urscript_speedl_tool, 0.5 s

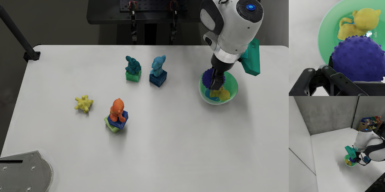R 261 736 448, 0 100 2, -20 2 -98, 76. Camera 836, 0 89 46, 100 0 0

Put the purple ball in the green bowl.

speedl(in_tool([-0.002, 0.001, 0.024, 0.00, 0.00, 0.00]), a=5)
rq_move(150)
